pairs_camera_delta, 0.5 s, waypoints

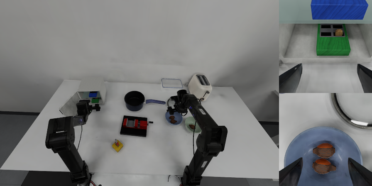R 268 149 871, -8 46 88, 98 -12 15, 62. L -390 99 946, -7 -29 95, 100 -4 6, 75. Camera 824, 3 -68 -73

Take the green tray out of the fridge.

R: position x=-3 y=+4 z=-1 rotation rx=-1.5 ry=-0.7 rz=-0.7 grip=-1 | L: position x=-3 y=-11 z=+0 rotation rx=+1.8 ry=-1.7 rz=-0.3 grip=+1
